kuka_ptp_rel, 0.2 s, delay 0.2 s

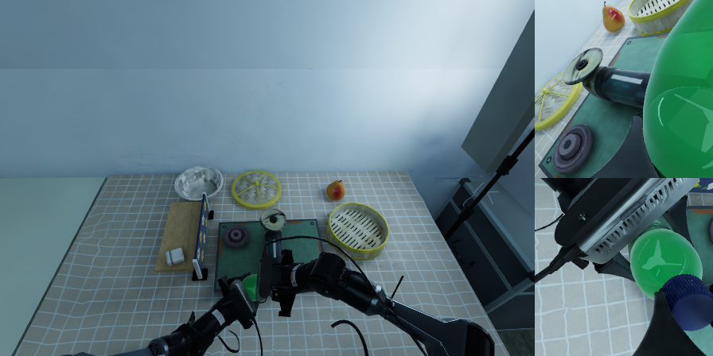R joints 56 83 -79 1 58 -31, 198 15 238, 30 46 -84, 95 -10 29, 32. L joints -53 71 -17 -19 -30 47, 234 62 145, 70 -62 -36, -70 -48 -53, 64. Camera -109 44 925, 70 -4 -71, -4 -100 1

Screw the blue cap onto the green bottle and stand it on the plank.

R: PTP_REL {A1 1.54, A2 -0.12, A3 -0.15, A4 -2.52, A5 1.43, A6 -11.00}
R: GRIP(0.0)
L: PTP_REL {A1 -0.27, A2 -0.22, A3 -0.30, A4 -1.33, A5 0.73, A6 1.05}
L: GRIP(23.3)
